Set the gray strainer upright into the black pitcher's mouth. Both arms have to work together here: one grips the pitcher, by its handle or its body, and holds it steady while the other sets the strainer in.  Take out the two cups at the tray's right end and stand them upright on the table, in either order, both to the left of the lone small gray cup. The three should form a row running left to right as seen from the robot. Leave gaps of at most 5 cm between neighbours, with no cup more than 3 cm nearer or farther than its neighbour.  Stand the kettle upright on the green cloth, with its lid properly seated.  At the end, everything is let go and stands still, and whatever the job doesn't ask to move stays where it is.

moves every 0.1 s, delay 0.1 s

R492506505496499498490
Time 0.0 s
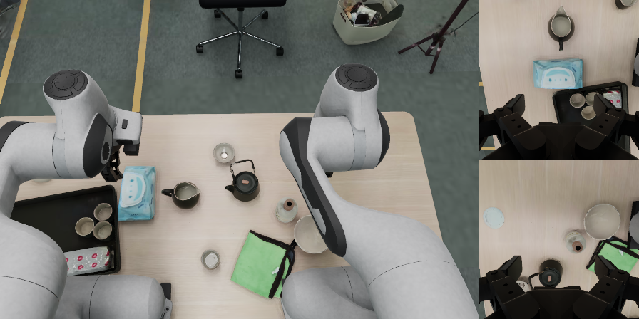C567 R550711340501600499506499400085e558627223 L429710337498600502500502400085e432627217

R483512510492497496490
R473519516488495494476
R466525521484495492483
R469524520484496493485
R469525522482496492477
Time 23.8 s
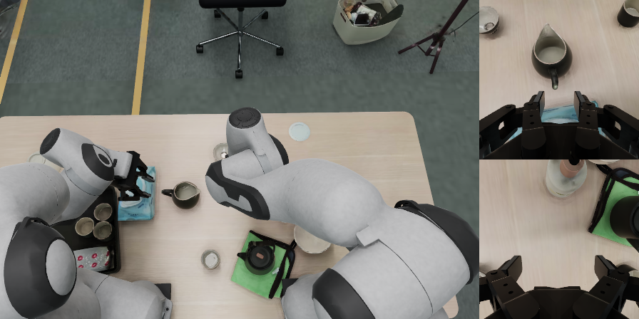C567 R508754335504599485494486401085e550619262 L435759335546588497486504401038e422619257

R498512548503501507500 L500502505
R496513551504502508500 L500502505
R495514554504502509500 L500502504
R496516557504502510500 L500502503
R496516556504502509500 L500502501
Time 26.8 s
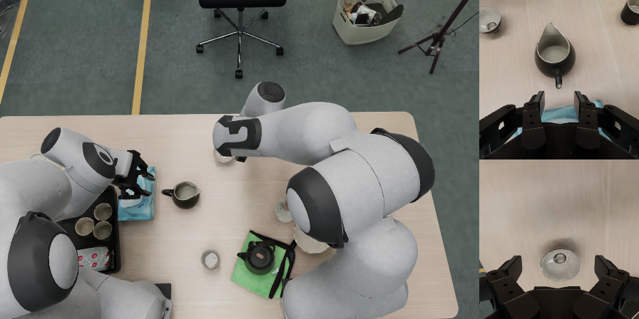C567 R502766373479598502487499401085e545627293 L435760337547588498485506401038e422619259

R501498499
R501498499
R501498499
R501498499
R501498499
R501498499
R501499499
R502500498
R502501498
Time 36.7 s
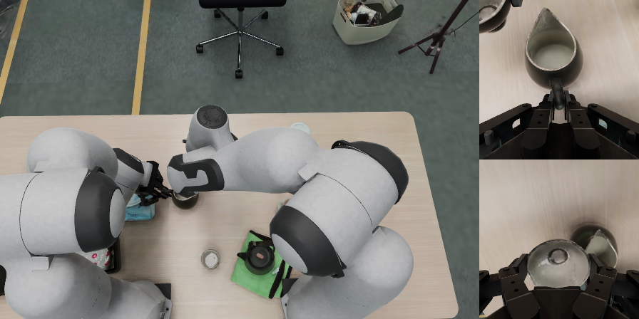C567 R467761351479598500487497401068e536625285 L444777337546589498485505401011e434623281

R482493463503501499490
R490495472503501499490
R492500475
R495504479
R499503484
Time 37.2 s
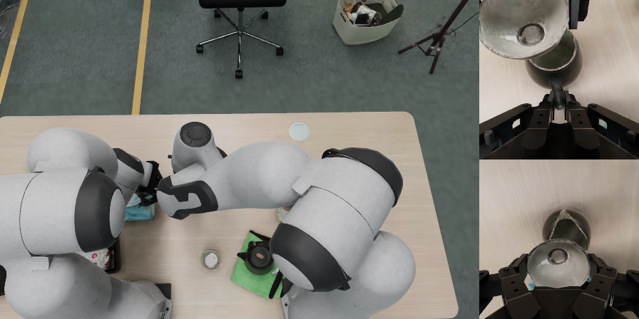C567 R459761340479598501486498401068e535624281 L444777337546589498485505401011e434623281

R501508488
R503512493
R504512496
R504514497
R503514497
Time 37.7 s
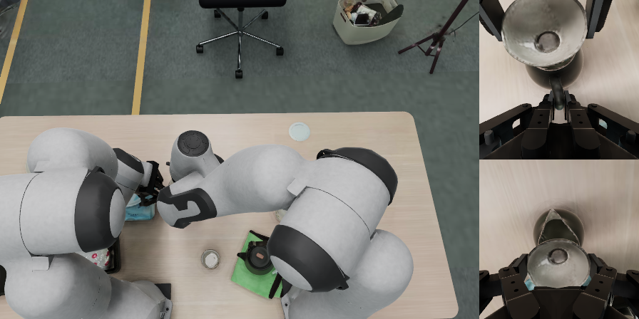C567 R458764337479598502486499401068e534625282 L444777337546589498485505401011e434623281

R503513497
R503511497
R503510497
R502510498
R502510498
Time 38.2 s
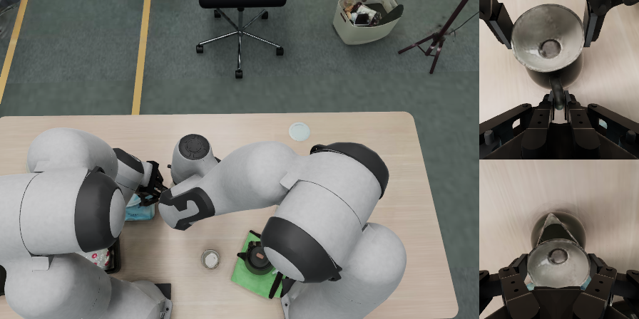C567 R459768337479598502485499401068e532626284 L444777337546589498485505401011e434623281

R502508498
R502506498
R502505498
R503505498
R503505498
R503505498
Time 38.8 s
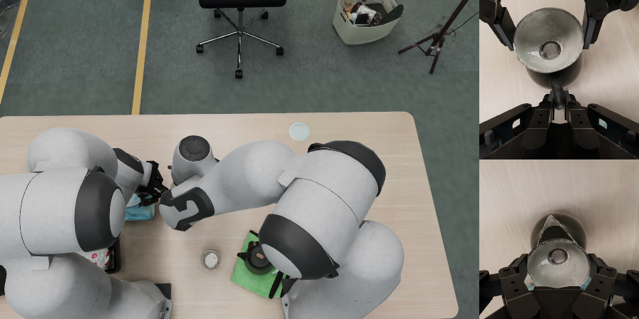C567 R459769337479598502486499401068e531627285 L444777337546589498485505401011e434623281

R502505497
R502505497
R502505497
R502505497
R502504497
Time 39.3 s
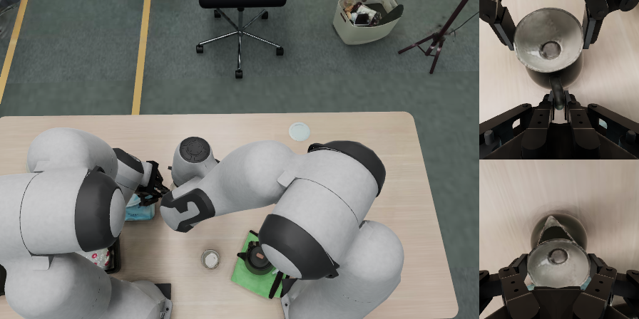C567 R459769337479598503486500401068e531627285 L444777337546589498485505401011e434623281

R502504498
R502504498
R501504498
R501503498
R501503498
R501503498
R501503498
R501503498
R501503498
R501503498
R501503498499500499517
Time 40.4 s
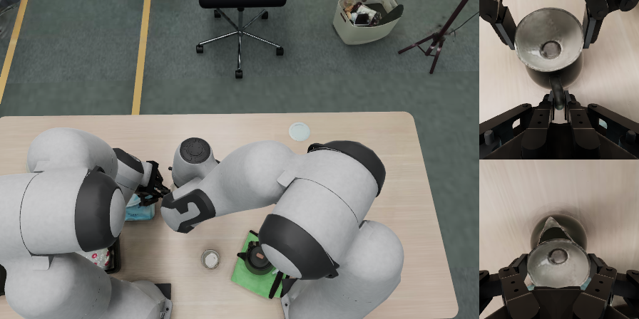C567 R459769337479598503486500401068e531627285 L444777337546589498485505401011e434623281

R501503498499500499517
R501503498499500500517
R501502499499500500512
L497500501
R499496502 L496500501
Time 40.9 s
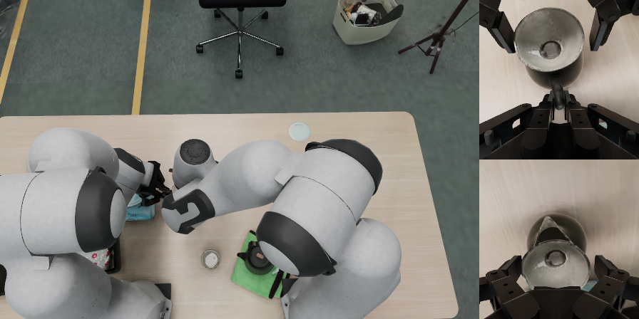C567 R459771336480598502486499401085e530627286 L445777336547588497484505401011e434623281

R499495503 L496500501
R499495502 L496500501
R500495502 L496500501
R500496501 L497500501
R501497500 L498500501
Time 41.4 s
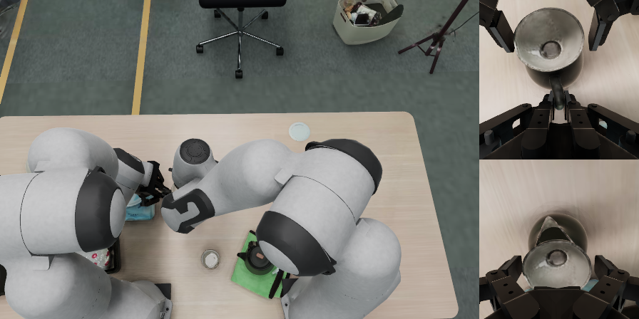C567 R459771336480598503485500401085e530627286 L444777336547588497485505401011e434623281

R501497499
R501498498
R501499498
R502500498 L500500501501500500528
R502501498 L500500500500500500528
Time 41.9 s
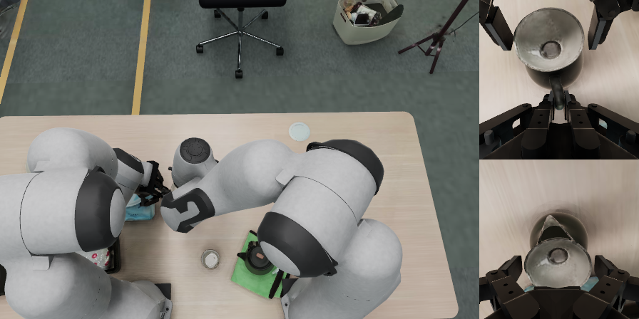C567 R459770337479598503485500401085e531627286 L444777336547588497485505401011e434623281

R502501498 L500500500500500500526
R502501498 L500500500500500500517
R502501498 L500500500500500500508
R502500499
hold
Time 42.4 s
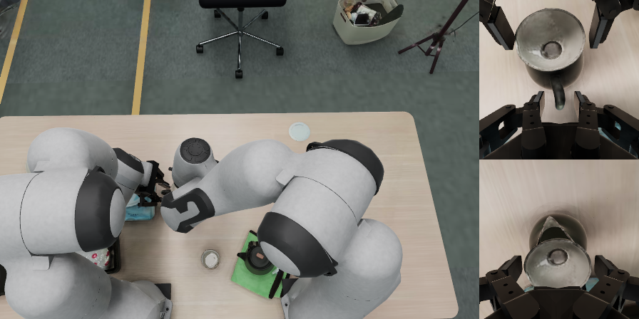C567 R459770336479598502486499401085e531627286 L444777336547588497485505401038e434623281

hold
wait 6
R501494500 L497495500
R503488499 L494489500
R503481499 L491483501
R504476499 L491478501
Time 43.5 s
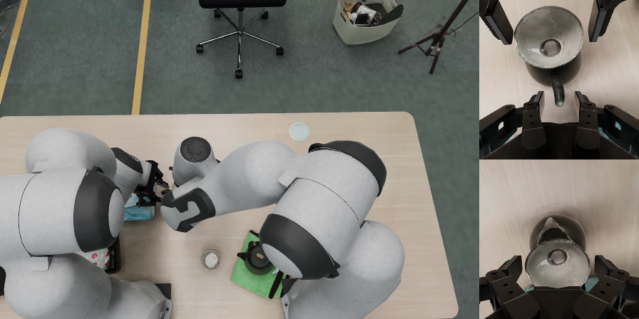C567 R460769336479598502486499401085e532626285 L443777337546589497484505401038e433622280

R498470497501498499500 L486471501
R492466496501497499500 L480466500
R480471494501495498489 L473464501500498497500
R469477495501493497489 L468463502500498497500
R463484496501493496491 L467465502500498497500
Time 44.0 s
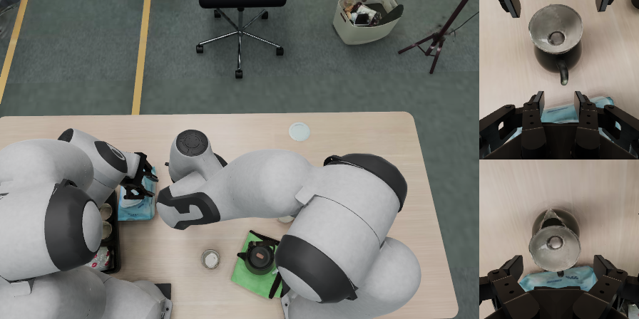C567 R458759335480598501489499401078e536623278 L434768339544590497483505402038e427620271

R455493498501493495478 L466468505499498497500
R449500499501493495478 L464471508499498497500
R444507501501492495481 L462473509498499498500
R453511503500495496490 L470480507
R452515504500495496483 L469482508
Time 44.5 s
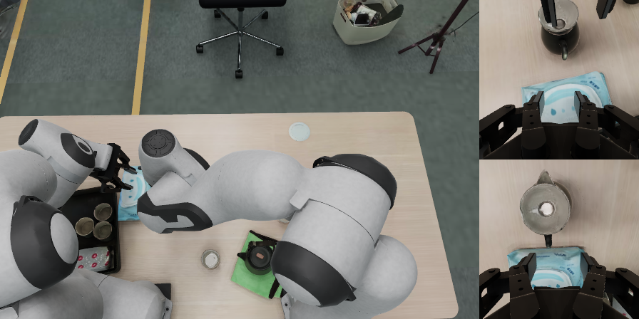C567 R445753331484599501501501400052e533624278 L420758342545589499484507401038e422619263

R450516505500494495483 L468483508
R445516504501493494486 L462482510
R451515505501495495495 L467486508
R450515505501495496500 L464487508
R451516507502494495500 L462488509
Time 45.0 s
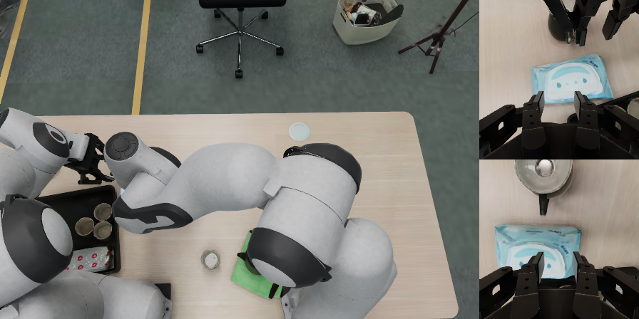C567 R430755329489599500511501401035e525629284 L408751345546589500486507401038e420619263

R448517507502494495500 L457487510
R456516508502495496500 L464490508
R455516508502496496500 L462490509498502499500
R455517508502495495500 L461489509498502499500
R454516508503495495500 L459488510497502499500
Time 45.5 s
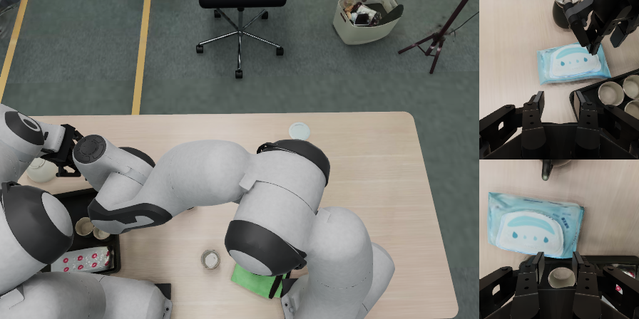C567 R416757327493600499520500402035e516635289 L395745349546589500486507401038e420620267

R454516508503495495500 L459488510497502499500
R458517508503496496500 L463490510497502499500
R464517509503497496500 L469493508497502499500
R470516510503498497500 L475495507498502499500
R475515510503499497500 L480497506498502498500
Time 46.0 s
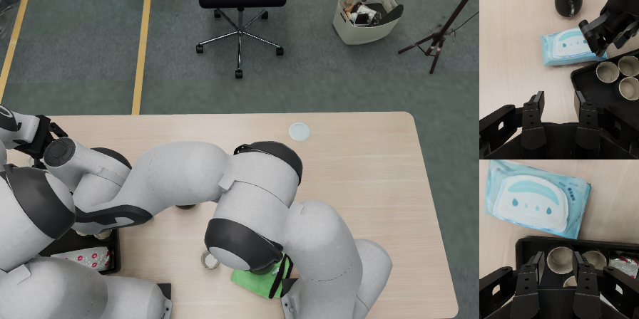C567 R404758325497600498528499404035e508642291 L381740352545589500486506401038e419621273

R478513510504499498500 L484497505498502498500
R481513510504499498500 L487498504498501498500
R483512509504499498500 L489498504
R485512509503499498500 L490499503
R486512509503499498500 L491499503499501497500
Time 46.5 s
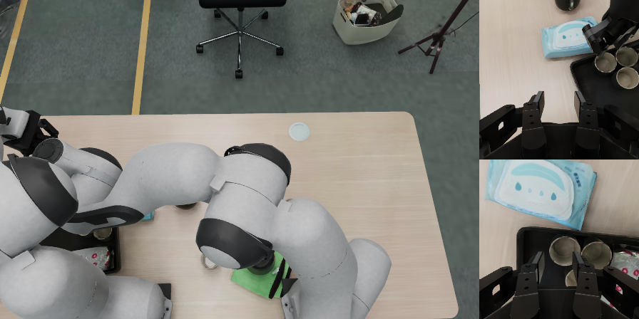C567 R400759325498600498530499404035e504646292 L376738353544590498486505401038e419623277

R486512509504499498500 L491499503499501497500
R488512509504499498500 L493499503500501497500
R489512508504499498500 L496500502500501497500
R491512508503500498500 L499501502500500497500
R492511508503500498500 L500502501500500496500
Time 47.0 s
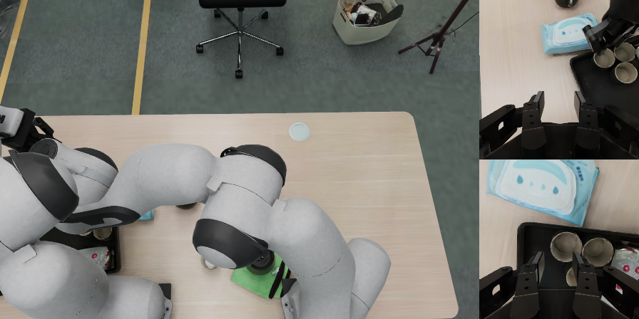C567 R397759325499600499530499405035e502648292 L373738354544590498485505401038e418623279

R493511509503500499500 L501502501500500496500
R493511509504500499500 L501502501500500496500
R494511507503500499500 L500502501
R495508504 L500502501
R496504502
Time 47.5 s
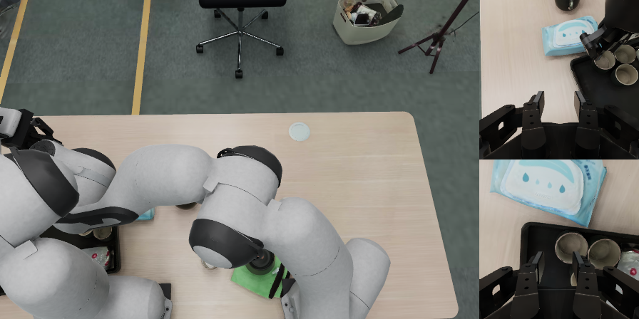C567 R396761327500600501532501405035e501650293 L373738354546589498485506401038e418624280

R498500501
R500497501
R501497500
R502498499
R503498499
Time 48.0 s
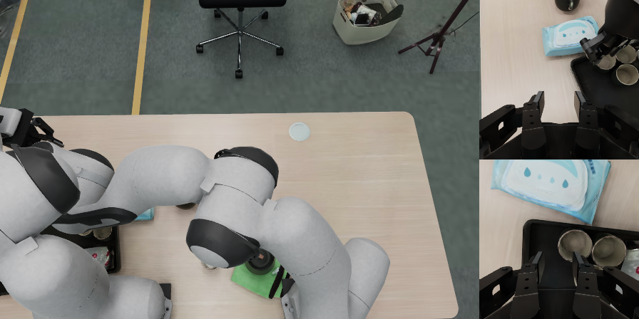C567 R395762327500600502531502405035e500652293 L373738354547588498485505401038e418624281

R503499499
R503499499
R503499499
R503499499
R503499499
R503499499
R503499499
R503499499
R503499499
R502499499
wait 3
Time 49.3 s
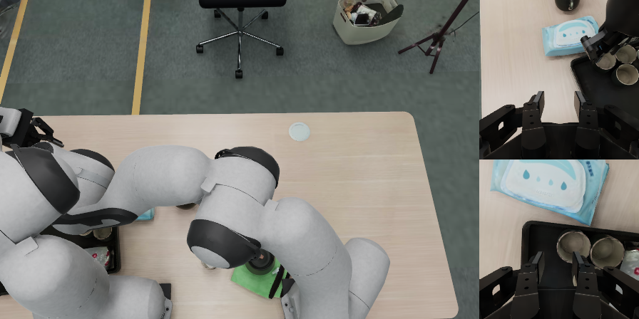C567 R396762327500600502531502405035e500651293 L373738354547588498485506401038e418624281

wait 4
R499510501
R499519502
R499527503501500501500
R496532503
R493532503
R492530503
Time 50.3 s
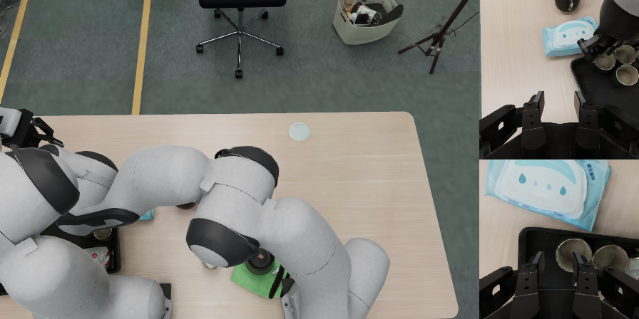C567 R398767328501600502531501405035e499652293 L373738354547588498485506401038e418624281

R491527503
R490524503
R490523503
R490523502
R489522502
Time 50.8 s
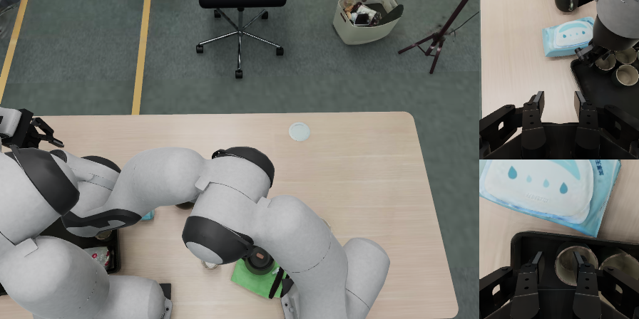C567 R398775328501600501531501405035e498656295 L373738354547588498485506401038e418624281

R489522503
R489517503
R489512503
R488509504
R488506504
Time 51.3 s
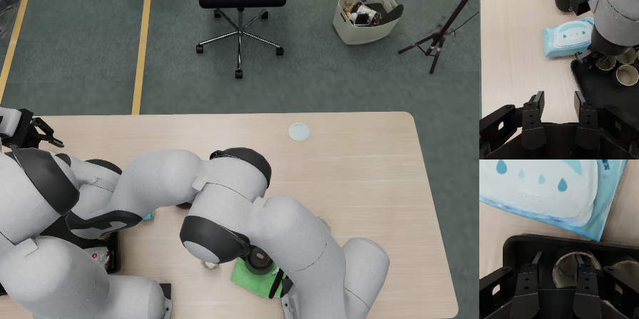C567 R398779327501600501531501405035e496658295 L373738354547588498485506401038e418624281

R488506504501501502466
R488506504501501502466
R489506503501500502468
R492506502501500501478
R495504502501500501487
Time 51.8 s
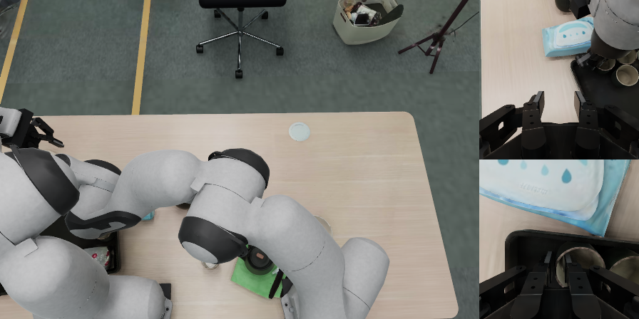C567 R396780328499600502530502405010e496659295 L373738354547588498485506401038e418624281

R500504501500500499494
R502504501500500499494
R503504501500500499494
R503504500
R503504500
R503504500
R503504500
R503499501
R503494502
R503489503
R503483503
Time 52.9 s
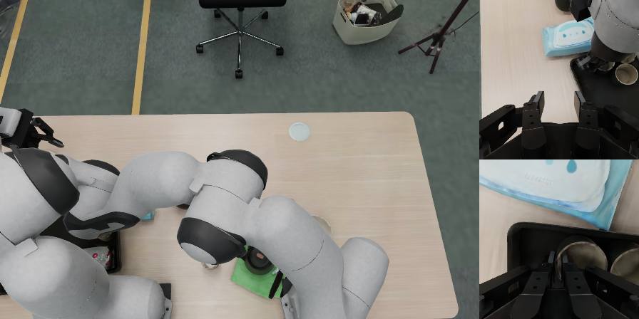C567 R395780329498600503530503405006e495660295 L373738354547588498485506401038e418624281

R502472504
R503463504
R505455504
R506450503
R508460499
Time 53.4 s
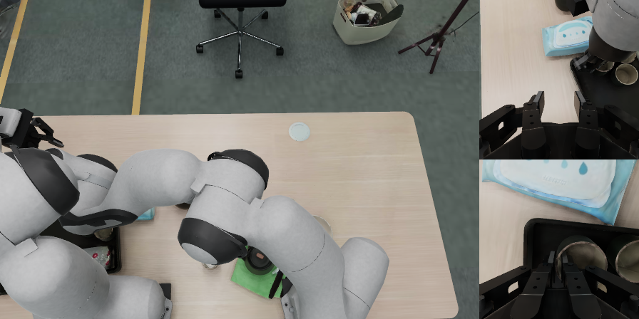C567 R393773332498600505529505405006e496658295 L373738354547588498485506401038e418624281

R509471496497499499494
R510482493496499499494
R510489492496498499494
R510491491496498499494
R510491490496498499494
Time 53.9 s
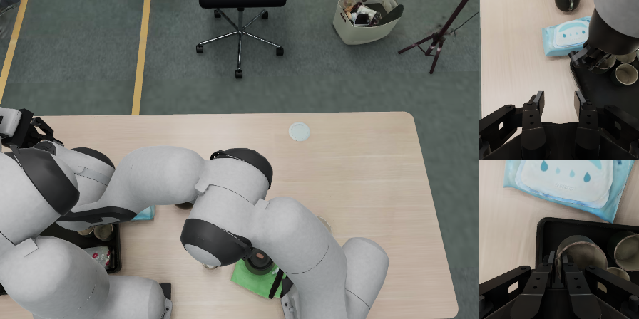C567 R392767333498600506529506404006e497656294 L373738354547588498485506401038e418624281

R509491491496499499494
R508491493497499499494
R506493496
R504497498
R502500499
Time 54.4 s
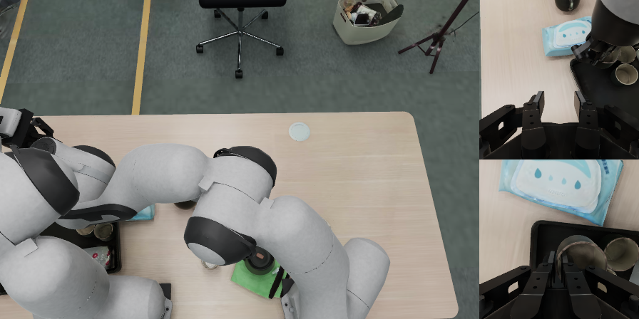C567 R395764331499600502530503405006e499654294 L373738354547588498485506401038e418624281

R500502499
R498503500
R497502501
R497501501
R497501501
R497501502
R497501501
R497501501
R497501501
R497501501
R497501501
R497501501
R497501502
R497501501
R497501501
R498502501
